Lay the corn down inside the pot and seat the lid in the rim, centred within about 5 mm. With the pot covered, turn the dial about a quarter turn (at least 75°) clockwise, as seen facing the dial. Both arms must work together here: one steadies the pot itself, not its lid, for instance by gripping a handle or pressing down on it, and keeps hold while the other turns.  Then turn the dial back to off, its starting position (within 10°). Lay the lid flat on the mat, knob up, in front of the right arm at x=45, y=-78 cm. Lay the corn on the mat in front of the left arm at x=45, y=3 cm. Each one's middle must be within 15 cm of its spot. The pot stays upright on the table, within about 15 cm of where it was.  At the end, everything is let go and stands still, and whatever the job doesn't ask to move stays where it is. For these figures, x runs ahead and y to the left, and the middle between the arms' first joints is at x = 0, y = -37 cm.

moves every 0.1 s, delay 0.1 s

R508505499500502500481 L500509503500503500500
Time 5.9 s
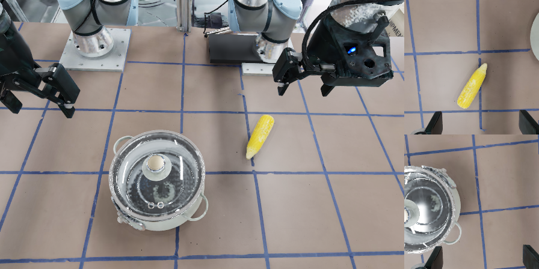C560 R438588310500600496400500506085 L559590329502600506400502499085

R516511498500503500481 L501519506499505500500
R532522495501507500481 L502539513499510501500
R546532493501509500490 L503556519498515501500
R562543491502513500500 L504574526498520501500
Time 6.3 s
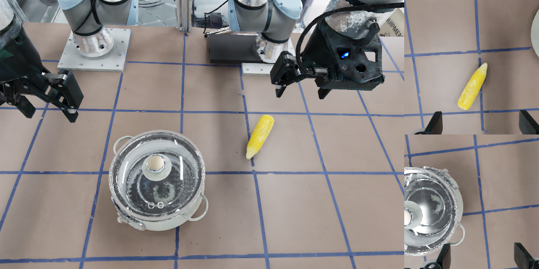C560 R442591309500600496400500509067 L559594330502600506400502503085

R573551490502515499500 L504588531497524502500
R581556489502516499500 L504597534497526502500
R585559489502517499500 L505602536497527502500
R581555490502516499500 L505604535497526502500
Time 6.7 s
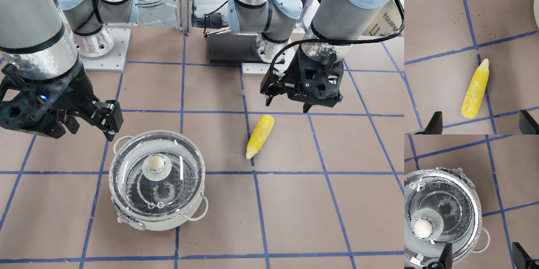C560 R458602307500600498402500520065 L560614336501600503402501521085

R576551490502515500500 L504605534497525501500
R561540492502512500500 L504599528498521501500
R548532494501510500500 L503592523498517501500
R531521496501506500500 L502575517499512501500
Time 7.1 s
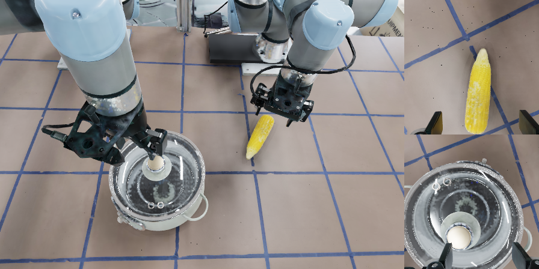C560 R476614305500600500405500532065 L561638344501600501409500541085

R519512497500504500500 L501559511499507501500
R510506498 L501539507500504500500
R505503499 L500524504
R503501499 L500513502
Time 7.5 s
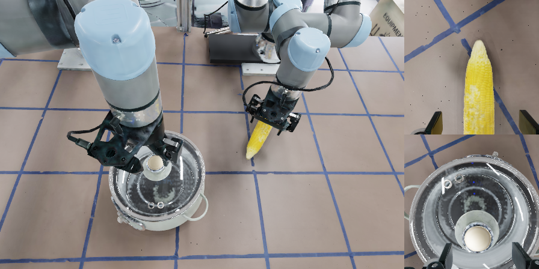C560 R482618304500600500407500536065 L561654347500600500412500548085

L500506501
L500503501
hold
hold
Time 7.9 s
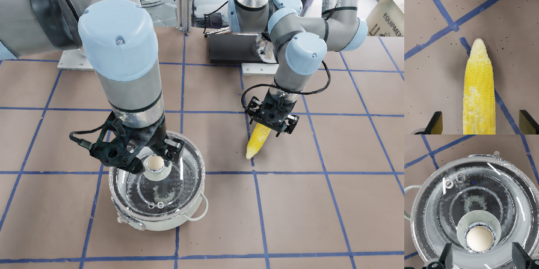C560 R482618304500600500407500537065 L561656347500600500412500548085

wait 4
R500510500500500500492 L500508500
R500520500500500500492 L500517501
R500527500500500500492 L500529501
R500532501 L499538502
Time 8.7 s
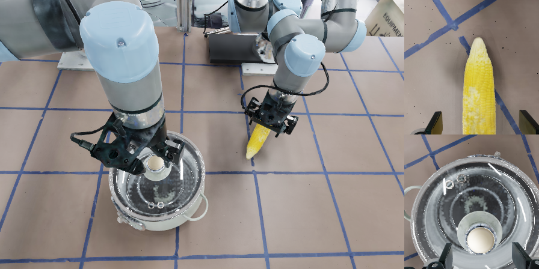C560 R483620304500600500407500537062 L561658347500600500413500548085

R500531501 L499540501
R500530501 L499538501
R500522501 L500533501
R500515501 L500529501
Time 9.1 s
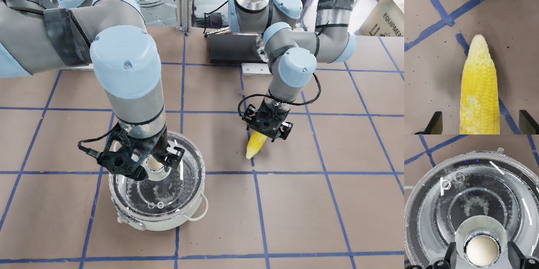C560 R483626304500600500407500537057 L561666348500600500413500548085

R500509501 L500520500
R500505501 L500513500
R500503500 L500507500
L500503500
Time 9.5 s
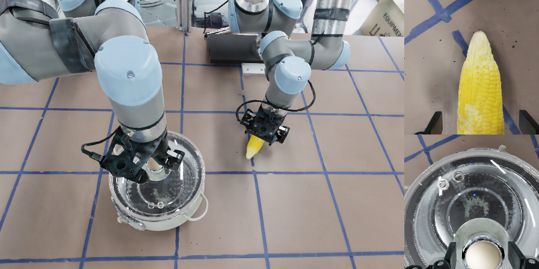C560 R483630304500600500407500537057 L561672348500600500413500548085

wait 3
R500498500
R500498500
hold
R500499500500500500460 L500500500500500501460
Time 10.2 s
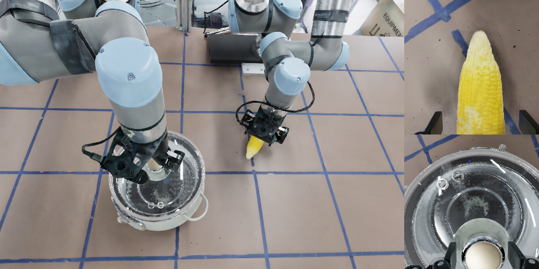C560 R483630304500600500407500537057 L561673348500600500412500548085

R500499500500500500460 L500500500500500501460
R500499500500500500460 L500500500500501501460
hold
R500500500500500500460 L500500500500501500460
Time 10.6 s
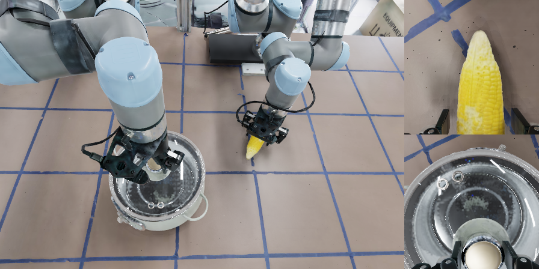C560 R482630304500600500407500537046 L561673348500600500413500549064

R500500500500500500460 L500500500500500500460
R500500500500500500460 L500500500500500500460
L500500500500500500460
L500500500500500500460
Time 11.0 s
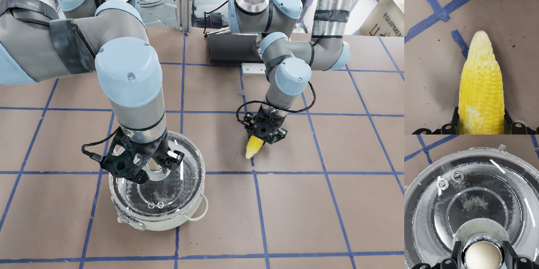C560 R482630304500600500407500537046 L561673348500600500413499549046

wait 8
R500491500 L500489500
R500482500 L500478500
R493471500 L496456497
R486462501 L491436493499501500490
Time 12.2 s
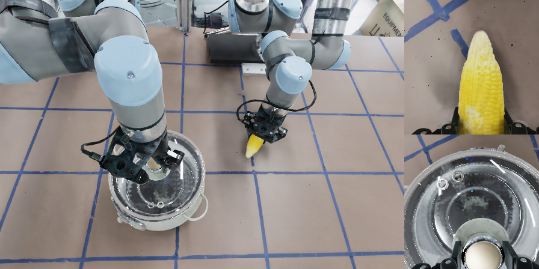C560 R482629304500600501407500537046 L561671348500600501413499549046

R467467502 L476422485499504500490
R449473503 L463413478499507500490
R429482504 L448413470499510500490
R414490506 L438414465499512500490
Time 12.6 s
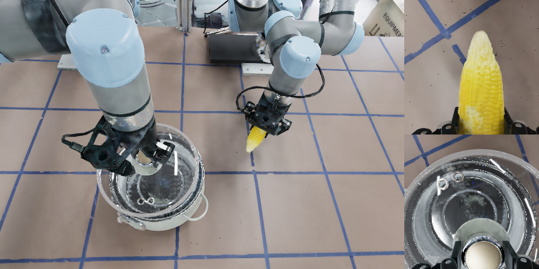C560 R476621304500600500407500537046 L557654345500600500414500551045

R405494506 L427422459500512500490
R399496506 L420429456500511499490
R397497507 L412444452500509499490
R396498507 L407455449500507499490
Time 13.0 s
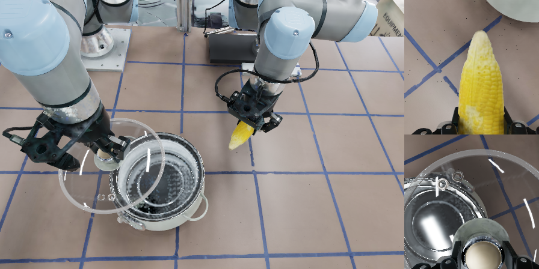C560 R454619305500600500407500537046 L540635336500600500420500559045

R404498507 L403469446500505500490
R412498506 L400481444500503500490
R431499505 L398489443
R446499504 L397495443
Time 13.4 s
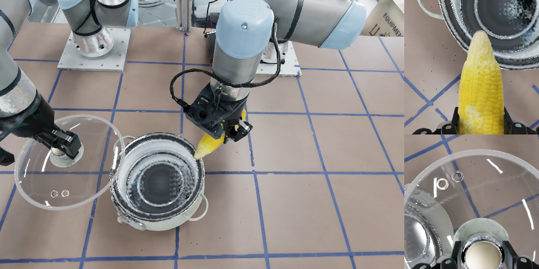C560 R431618307500600500407500537046 L518626323500600500422500563045

R465499503 L403498447
R479500502 L409500450
R488500501 L426501460
R494500501 L442501469
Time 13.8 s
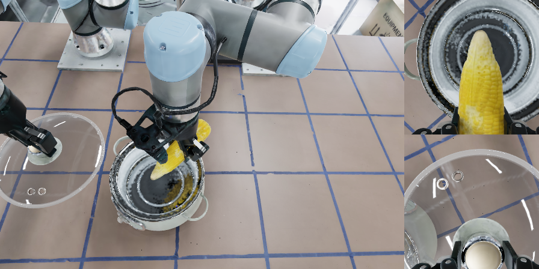C560 R421618307500600500407500537046 L495625310500600500423500564045

R497500500 L462501480
L477501488
L487501493
L493501496
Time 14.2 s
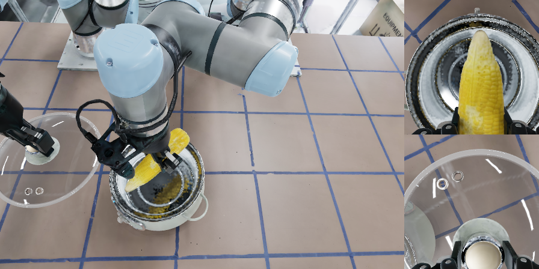C560 R420618308500600500407500537046 L485625304500600500423500564045

L497501498
hold
hold
L502500501
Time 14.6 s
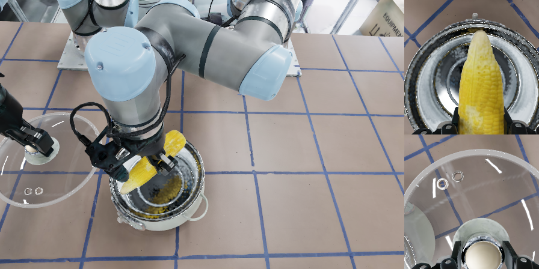C560 R420618308500600500407500537046 L482626303500600500423500564045

L502500501
L502500501
L502500501
L501498501
hold
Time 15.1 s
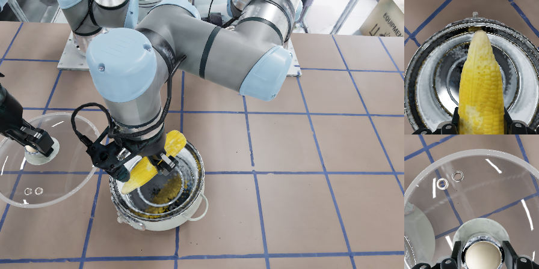C560 R420618308500600500407500537046 L483626303500600500423500564045

hold
hold
hold
hold
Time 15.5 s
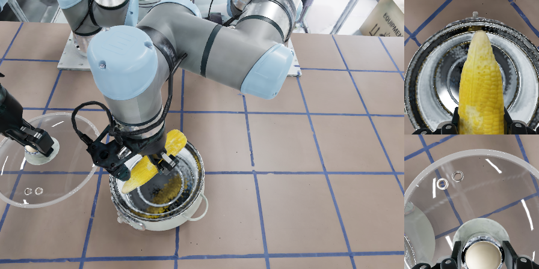C560 R420618308500600500407500537046 L483625303500600500423500564045

hold
L499511499
L498522498
L498545497
L498567498
L499577499
L499581499
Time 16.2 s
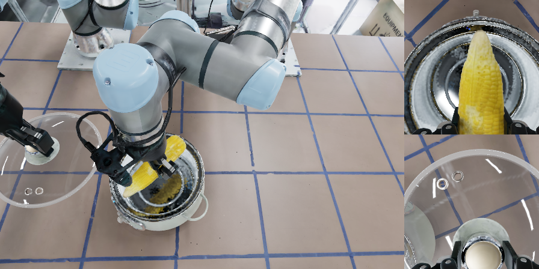C560 R420618308500600500407500537046 L482631302500600500423500564045

L500573500
L500563501
L501551501
L501543501
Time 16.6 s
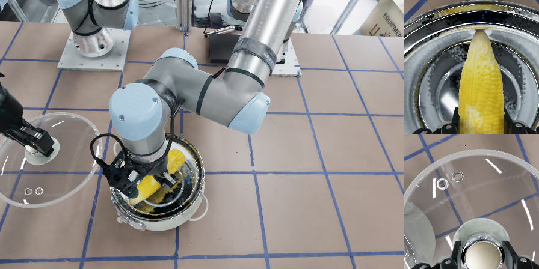C560 R420618308500600500407500537046 L482649302500600500423500564045

L501530501
L501520501
L501513501
L501508501
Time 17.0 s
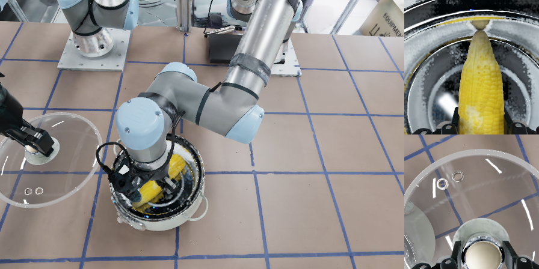C560 R420618308500600500407500537046 L482658302500600500423500564045

L501505500
L500502500
hold
hold
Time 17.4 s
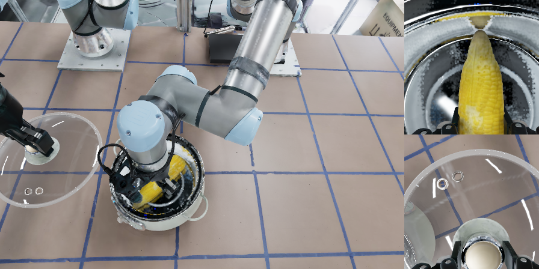C560 R420618308500600500407500537046 L482660302500600500423500564045

hold
hold
L500498500500500500521
L500498500500500500521
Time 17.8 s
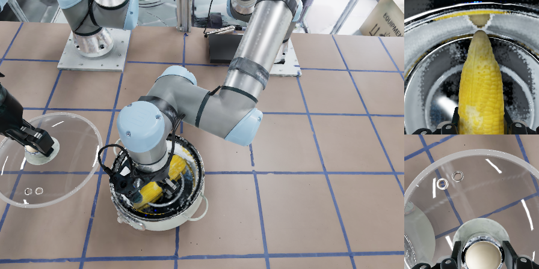C560 R420618308500600500407500537046 L482660302500600500423500564045

L500498500500500500521
L500498500500500500521
L500487499500500500517
L500476499
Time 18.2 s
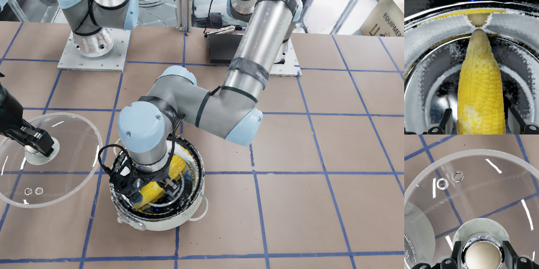C560 R420618308500600500407500537046 L482660303500600500423500564066

L499453499
L499431499
R509500500 L503418495
R519500499 L508411492
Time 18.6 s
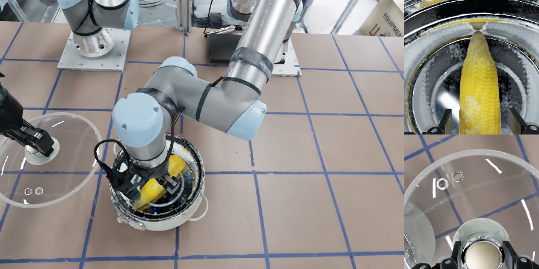C560 R420618308500600500407500537046 L483654303501600501423500564066

R541501498 L524423480499500501460
R559502496 L539437468499500501460
R578502495 L558455454499500501460
R592502494 L571470443
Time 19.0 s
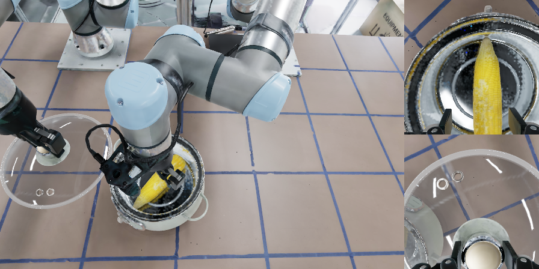C560 R428618307500600500407500537046 L487634298500600501423500564059

R602502494 L581479435499500500465
R607503494 L586487431499500500480
R609503494 L583491434500500500492
R609503494 L579493437500500500492
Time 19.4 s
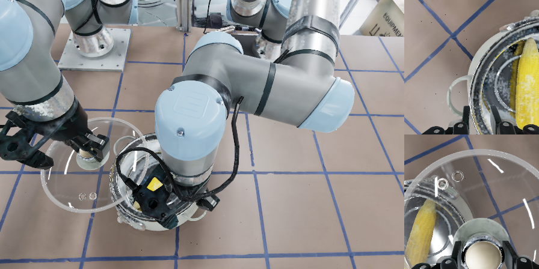C560 R451619305500600500407500537046 L505628284500600500423500564022

R596509495 L564494449
R583515496 L550495460
R559521497 L533497474
R539525498 L520497484
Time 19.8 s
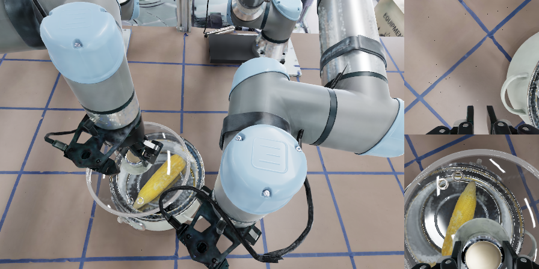C560 R475620304500600500407500537046 L522627271500600500423500563018

R523520499 L510498491
R512514499 L505498496
R506508500 L502498498
R503505501
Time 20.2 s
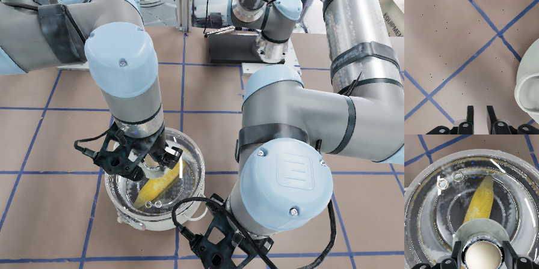C560 R482625303500600500407500537046 L526627268500600500423500564018

R501503501
R501502501
hold
hold
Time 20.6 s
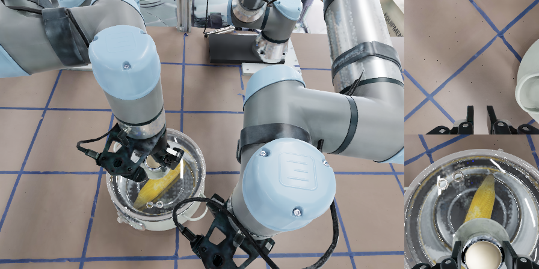C560 R482626303500600500407500537046 L526627268500600500423500564018

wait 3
R500503500
R500506500
R500509499
R500511499
R500511499
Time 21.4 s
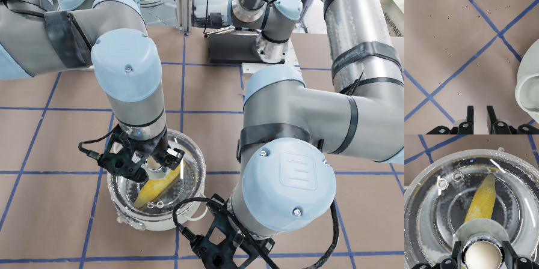C560 R483627303500600500407500537046 L526627268500600500423500564018

R500511500
R500508500
R500505500
R500503500
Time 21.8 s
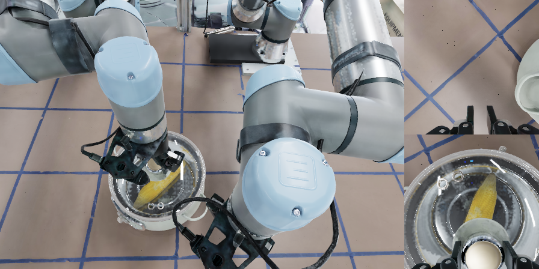C560 R483630303500600500407500537046 L526627268500600500423500564018

hold
hold
hold
R500500500500500500516
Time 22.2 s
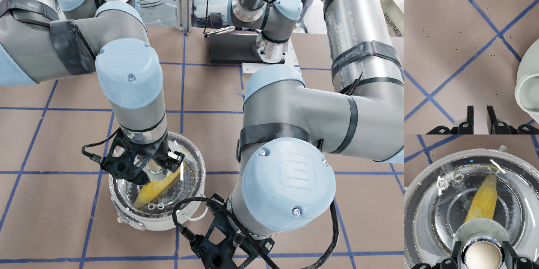C560 R483630303500600500407500537046 L526627268500600500423500564018

R500500500500500500516
R500500500500500500516
R500500500500500500516
R499490500500500500511
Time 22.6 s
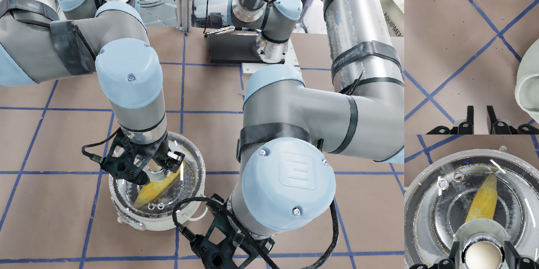C560 R483630303500600500407500537056 L526627268500600500423500564018

R499480500
R494472496500500497500
R489464490498500495500
R474472477496500488500 L493506505
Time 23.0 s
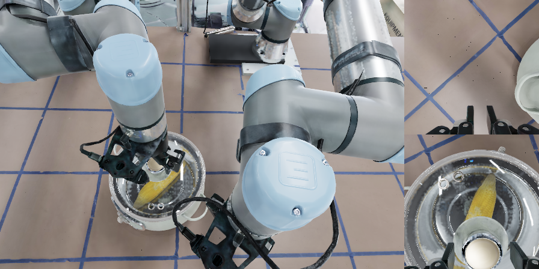C560 R482627303500600500407500537061 L526627268500600500423500564018

R462483466494500482500 L486511511
R447494453492500475500 L473521523
R435503444490500470500 L462530533
R431511440488500466500 L460537534
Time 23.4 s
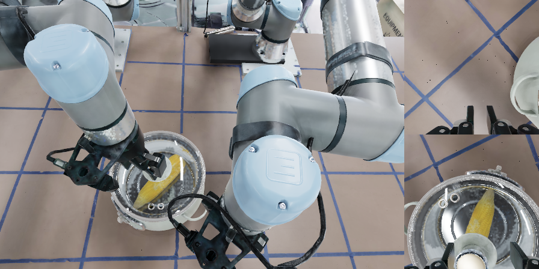C560 R475623296514599497408514536061 L523629270500600500423500564018

R429516439487500463500 L462543532
R439526448485500459494 L473543523
R449536457485500456494 L483542515
R465546472484501454494 L491536509
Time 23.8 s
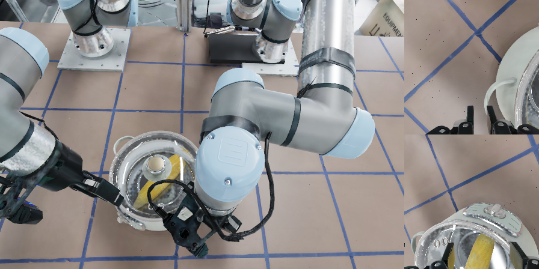C560 R459628282543590487417544534061 L514638277500600500423500564018

R478553484484501453490 L495532505
R490554495485501456500 L498525503
R498552503486501459500 L499517501
R501542506489500467500 L499511501
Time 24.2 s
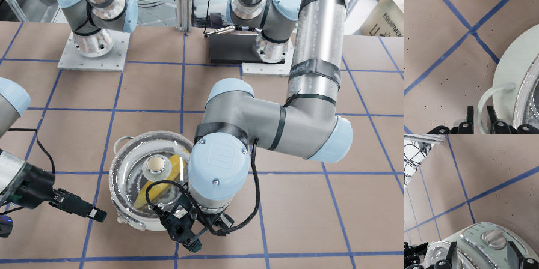C560 R453640276573565477440576526053 L512645279500600500423500564018

R502533507491500474504 L499507501
R502522505494500483505 L499505501
R501513503496500490505 L500504501
R500507502498500495500 L500503500
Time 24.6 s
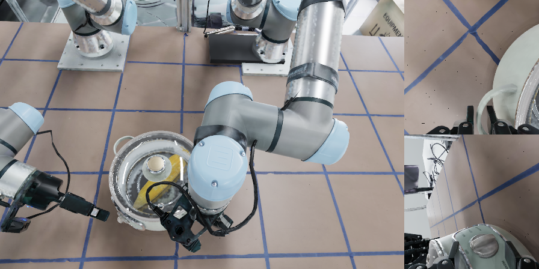C560 R454649278585544473460589520053 L512647279500600500423500564018

R499503501 L500502500
L500501500500501500483
L500500500500501500483
L500499500500501500483
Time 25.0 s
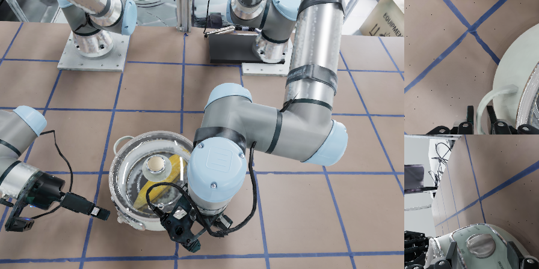C560 R454650278587541472463591519055 L512648279500600500423500564018

hold
L500499500500500500493
L500499500500500500493
L500499500500500500493
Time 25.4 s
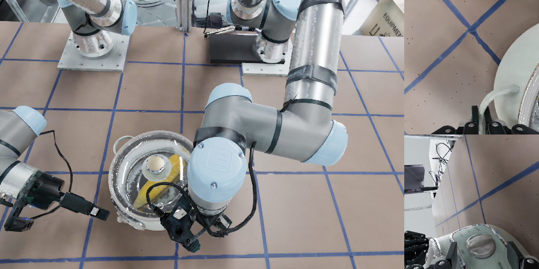C560 R454650278587541472463591519055 L512648279500600500423500564008

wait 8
R508503498
R515506496
R521509495
R525513494
R524513494
R523513495
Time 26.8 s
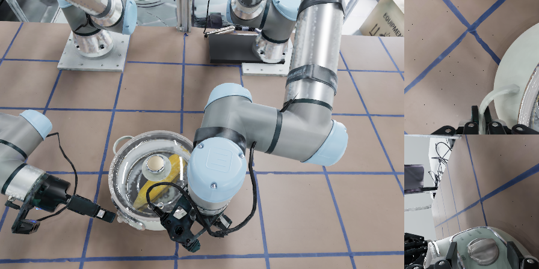C560 R457651277587541472463591518055 L512648279500600500423500564008

R516510496
R511507498
R506505499
R503503500
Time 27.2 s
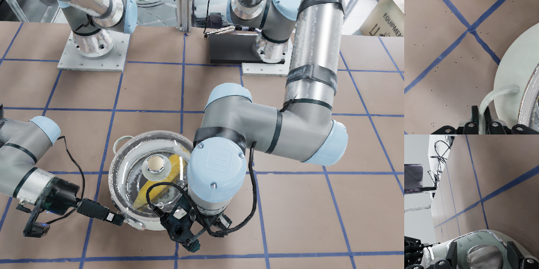C560 R462654276587541472463591518055 L512648279500600500423500564008

R502503500
R501503501
R501503501
R501502501
R501502501
R501502501500500500486
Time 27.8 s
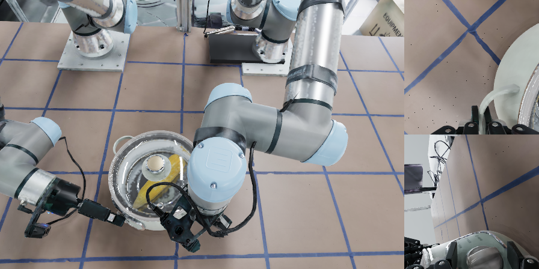C560 R462654275587541472463591518055 L512648279500600500423500564008

R501502501500500500486
R501502501500500500482
R501501501500500500482
R502500502500500499460
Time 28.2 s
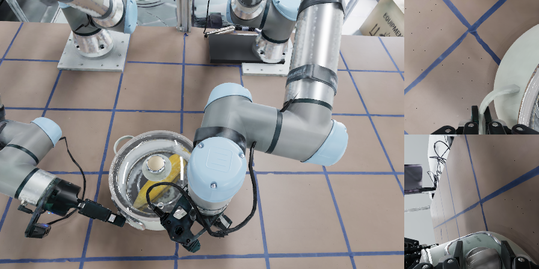C560 R462654275586541472462591518042 L512648279500600500423500564008

R501500502500500500460
R501500502500500499461
R501500502501500499461
R501500501501500499461
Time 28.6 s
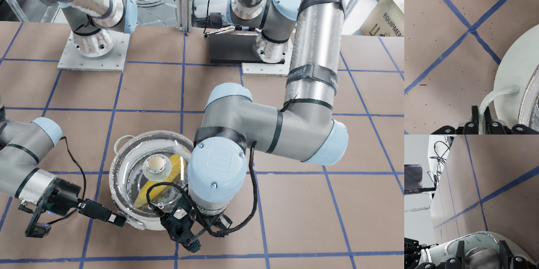C560 R462654275586541471462591518039 L512648279500600500423500564008

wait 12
R501500501503500504490
R500501501506501507490
R500502502511502513490
R500502502514502518490
R499502502517503521490
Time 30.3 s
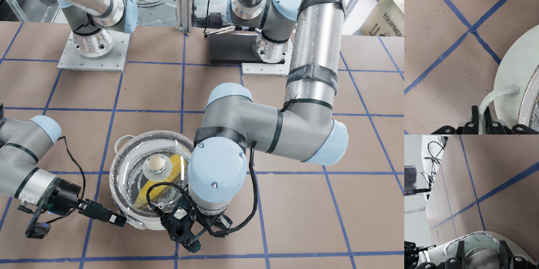C560 R462655275584547473458588523039 L513648279500600500423500564008

R499503503519503523490
R499503503520503524490
R498502504521503525490
R498502504521503525490
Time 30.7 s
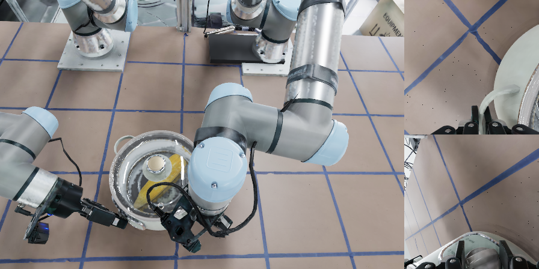C560 R462655275575562478446577535039 L513648279500600500423500564008

R498502504521503526490
R498502504521503526490
R498502504521503525490
R498502504521503525490
